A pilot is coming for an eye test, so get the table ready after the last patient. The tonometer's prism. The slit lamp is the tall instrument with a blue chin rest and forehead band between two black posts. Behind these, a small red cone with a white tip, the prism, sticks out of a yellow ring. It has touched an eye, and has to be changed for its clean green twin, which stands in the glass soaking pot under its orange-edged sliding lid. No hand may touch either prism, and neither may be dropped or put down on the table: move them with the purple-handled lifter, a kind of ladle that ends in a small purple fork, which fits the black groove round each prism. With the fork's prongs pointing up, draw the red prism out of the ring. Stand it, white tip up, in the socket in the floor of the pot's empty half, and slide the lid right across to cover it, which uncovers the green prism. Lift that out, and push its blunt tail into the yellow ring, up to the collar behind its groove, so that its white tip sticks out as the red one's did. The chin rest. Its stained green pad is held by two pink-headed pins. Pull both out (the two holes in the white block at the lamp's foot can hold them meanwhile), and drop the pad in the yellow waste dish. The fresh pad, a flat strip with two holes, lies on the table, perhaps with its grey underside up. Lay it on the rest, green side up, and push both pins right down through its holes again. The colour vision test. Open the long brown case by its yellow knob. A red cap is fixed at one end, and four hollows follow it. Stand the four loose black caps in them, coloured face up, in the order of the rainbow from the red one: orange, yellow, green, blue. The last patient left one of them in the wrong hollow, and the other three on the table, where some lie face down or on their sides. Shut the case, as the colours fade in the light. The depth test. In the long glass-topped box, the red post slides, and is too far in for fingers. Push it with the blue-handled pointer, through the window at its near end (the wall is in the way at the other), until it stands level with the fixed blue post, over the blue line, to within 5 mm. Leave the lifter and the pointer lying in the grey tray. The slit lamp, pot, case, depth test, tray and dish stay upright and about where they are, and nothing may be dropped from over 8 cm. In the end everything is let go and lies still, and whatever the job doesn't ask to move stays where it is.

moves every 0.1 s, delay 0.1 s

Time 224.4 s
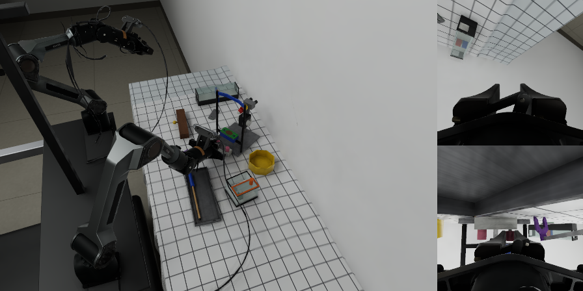C546 R498699447549540578416500554013 L430646522553563557424507564027

hold
R500500500499500500514
R501500500499501500512
R500500500500500500509
hold
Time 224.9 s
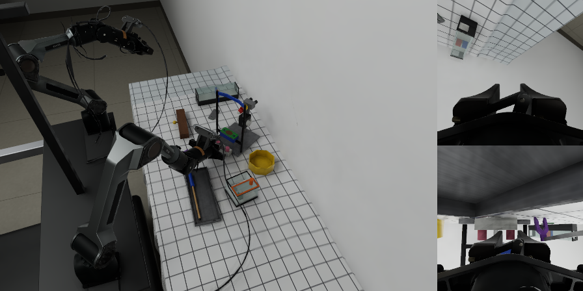C546 R498699447549540577416500554024 L430646522553563557424507564027

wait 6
R500499499
R499497498
R497492496
R496487493
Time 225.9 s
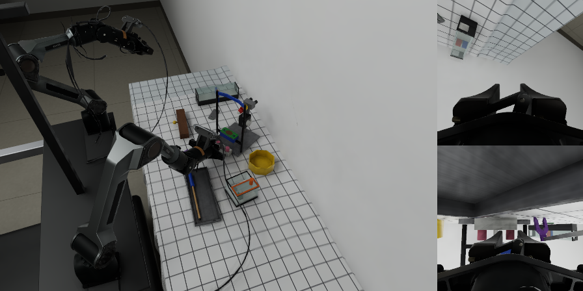C546 R498700447549540577416500554024 L430646522553563557424507564027

R496479490500501499500
R497473489
R506470493499505499540
R514469497499507498540
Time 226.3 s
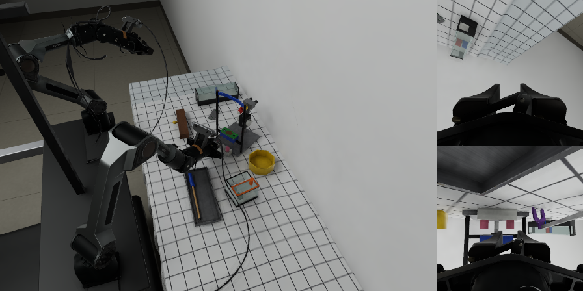C546 R496694445550540577416500554031 L430646522553563557424507564027

R521469504499509499540
R525466510501510499524
R521468512501508500512
R517472511501506500500
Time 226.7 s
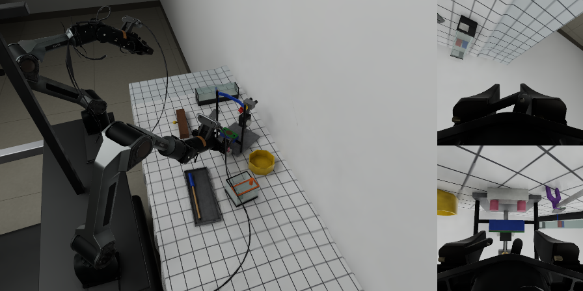C546 R503687446557541571421501562080 L430646522553563557424507564027

R510479507501504501500
R505484505
R502488503
R500489503
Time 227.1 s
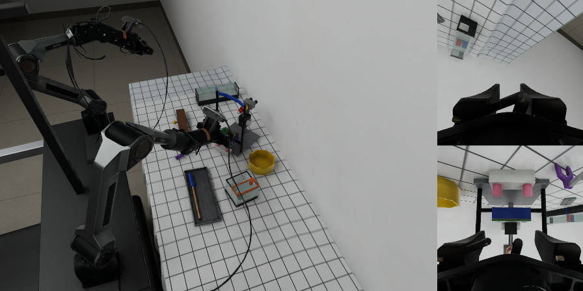C546 R506683448560542569424500565082 L430646522553563557424507564027

R500489503
R500489503
R500489502
R500489502
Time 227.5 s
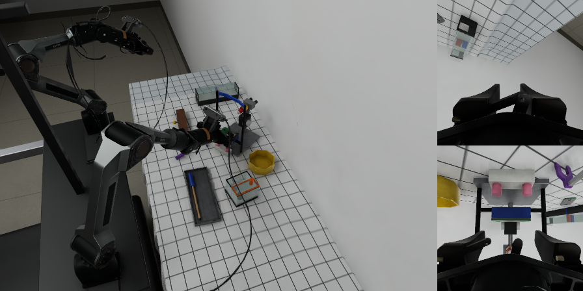C546 R506682448559542569424500565082 L430646522553563557424507564027

R500491502
R500494501
R500498500
hold
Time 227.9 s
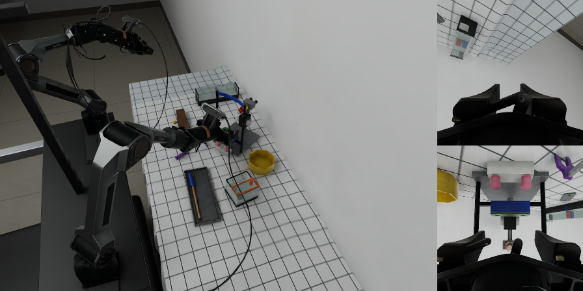C546 R507680449560541569424500565082 L430646522553563557424507564027

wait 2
R503504501
R505508502
R508514506
R510523509
R510526509
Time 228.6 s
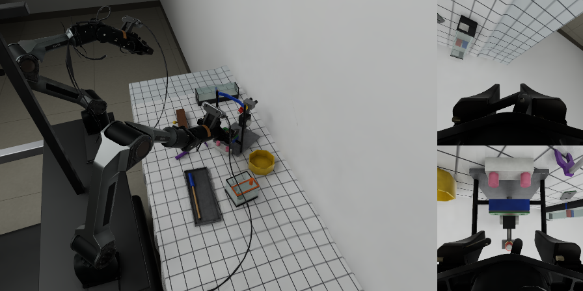C546 R507681450559540570424500565082 L430646522553563557424507564027

R510524507
R509517505
R508511503
R507507501
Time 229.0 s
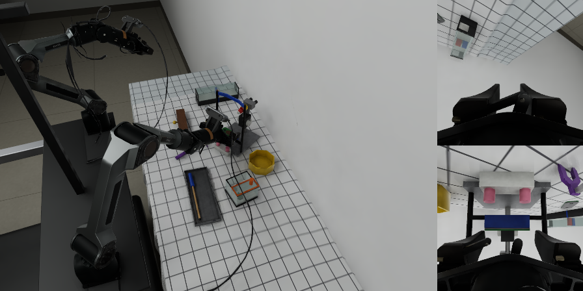C546 R509687453559542570424500565082 L430646522553563557424507564027

R506505499
R505505499
R505505498
R505505498
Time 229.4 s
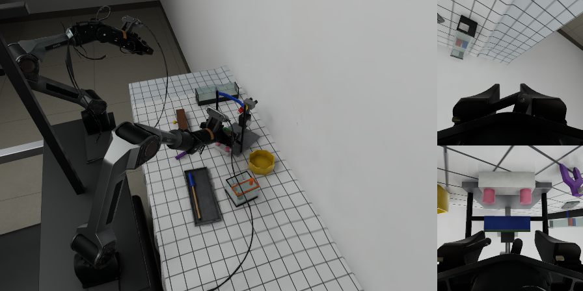C546 R509687453559541570424500565082 L430646522553563557424507564027

R504504498
R502502499
hold
hold
